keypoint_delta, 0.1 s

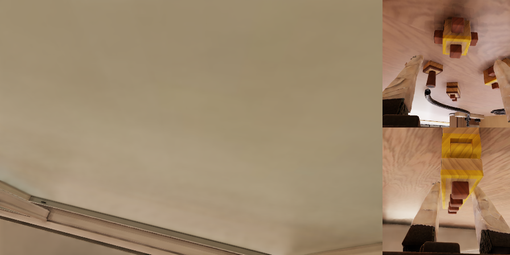R -282 897 519, -23 87 45, -89 0 -45, 31. L 457 886 316, 33 94 10, -28 0 96, 71. Camera 952, 0 89 46, 100 0 0

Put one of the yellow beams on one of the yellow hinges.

R500507496474504481529503510 L500500500499500504501500496
